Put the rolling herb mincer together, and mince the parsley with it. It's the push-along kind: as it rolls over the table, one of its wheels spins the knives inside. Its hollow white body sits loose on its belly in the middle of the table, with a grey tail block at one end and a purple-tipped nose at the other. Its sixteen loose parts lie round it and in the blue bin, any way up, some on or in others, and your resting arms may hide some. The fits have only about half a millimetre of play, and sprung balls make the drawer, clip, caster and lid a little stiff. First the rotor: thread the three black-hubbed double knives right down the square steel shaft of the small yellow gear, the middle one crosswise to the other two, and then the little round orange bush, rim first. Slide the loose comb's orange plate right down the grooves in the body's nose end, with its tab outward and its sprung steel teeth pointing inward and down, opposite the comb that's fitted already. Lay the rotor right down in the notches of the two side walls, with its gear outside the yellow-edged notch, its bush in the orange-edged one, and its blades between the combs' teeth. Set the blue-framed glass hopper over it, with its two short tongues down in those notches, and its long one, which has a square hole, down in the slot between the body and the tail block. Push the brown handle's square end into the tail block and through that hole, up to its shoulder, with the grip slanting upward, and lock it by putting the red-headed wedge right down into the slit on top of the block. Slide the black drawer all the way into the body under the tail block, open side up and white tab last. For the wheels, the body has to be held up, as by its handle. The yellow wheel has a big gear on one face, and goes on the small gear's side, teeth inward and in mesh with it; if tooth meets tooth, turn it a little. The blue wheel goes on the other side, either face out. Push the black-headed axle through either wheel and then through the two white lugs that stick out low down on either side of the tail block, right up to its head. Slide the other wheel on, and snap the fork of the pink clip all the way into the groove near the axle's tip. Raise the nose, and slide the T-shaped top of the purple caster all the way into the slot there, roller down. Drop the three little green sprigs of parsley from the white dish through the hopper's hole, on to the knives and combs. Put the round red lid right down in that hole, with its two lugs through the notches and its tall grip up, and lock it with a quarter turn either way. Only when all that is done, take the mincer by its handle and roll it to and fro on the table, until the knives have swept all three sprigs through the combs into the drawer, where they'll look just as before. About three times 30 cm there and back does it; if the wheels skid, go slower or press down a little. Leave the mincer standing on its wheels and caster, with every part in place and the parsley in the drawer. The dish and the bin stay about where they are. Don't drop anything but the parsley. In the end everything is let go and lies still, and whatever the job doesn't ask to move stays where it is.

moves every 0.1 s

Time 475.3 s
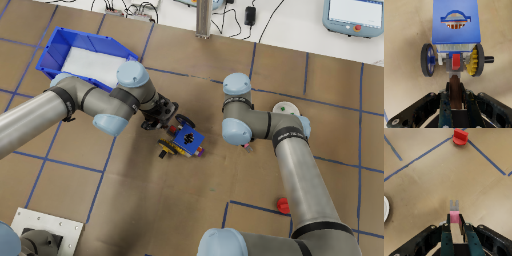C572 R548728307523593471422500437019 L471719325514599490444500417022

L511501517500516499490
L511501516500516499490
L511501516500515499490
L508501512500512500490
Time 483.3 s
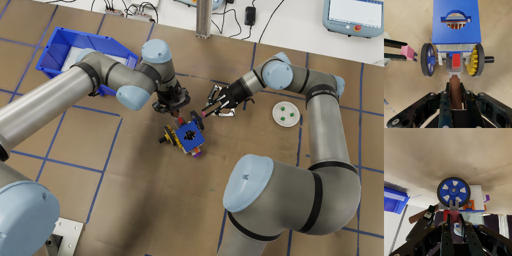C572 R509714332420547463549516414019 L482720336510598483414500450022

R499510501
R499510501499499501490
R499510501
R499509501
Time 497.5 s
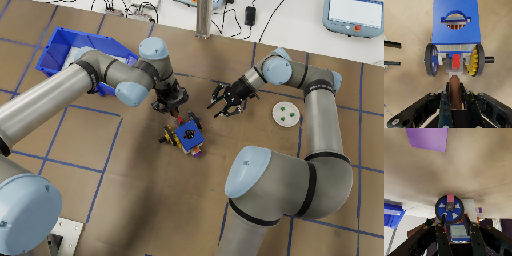C572 R517724337428556458555507416039 L481722337512597479414500450022

R524535513512494464500
R530534522515497459500
R534528531518500456500
R537520540521504455500
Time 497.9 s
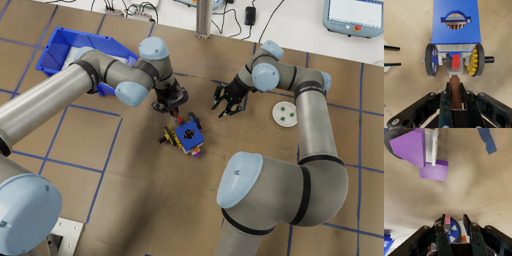C572 R524733341452580463559498419039 L481722337512597479414500450022

R538511546523507456500
R537500549525510459500
R534492548525512463500
R530485544524512469500
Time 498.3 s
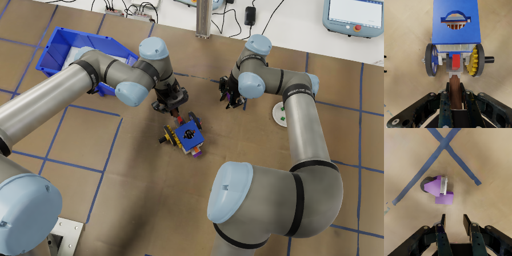C572 R533735352482597483551495414039 L481722337512597479414500450022

R524482537521511475500
R517484528516509482500
R510488518510506489500
R505492510506504493500
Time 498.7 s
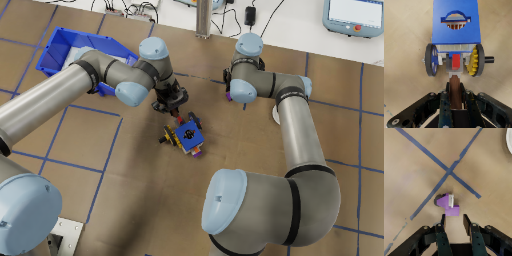C572 R538731360498600498544499410039 L481722337512597479414500450022

R502495505503502497500
R500497502
R499498501
R499498500
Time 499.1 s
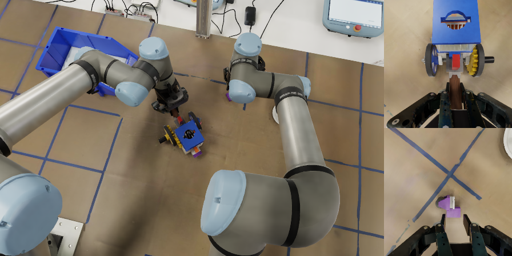C572 R538731361499600500543500410039 L481722337512597479414500450022

R499498500
hold
hold
hold
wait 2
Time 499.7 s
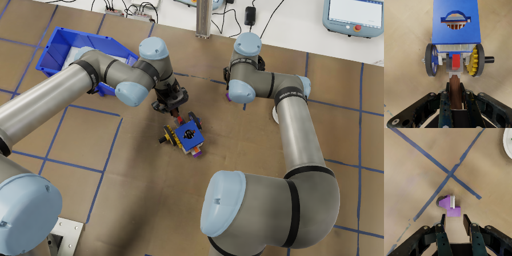C572 R538730361500600500543500410039 L481722337512597479414500450022

R500505499500500500514
R500508499500500500514
R500512500500501500514
R500515500500501500514
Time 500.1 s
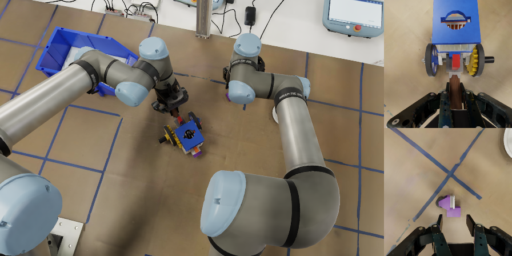C572 R538731361500600500543500410053 L481722337512597479414500450022

R500519500
R500522500
R500519500
R500521500
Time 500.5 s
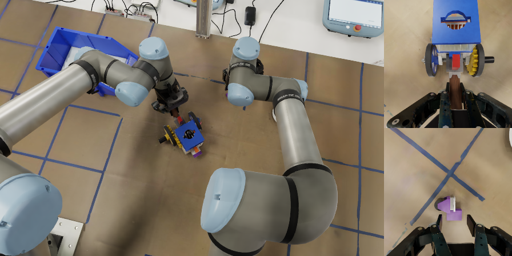C572 R538735361500600500542500409053 L481722337512597479414500450022

R500522500
R500519499
R500516499
R500512499
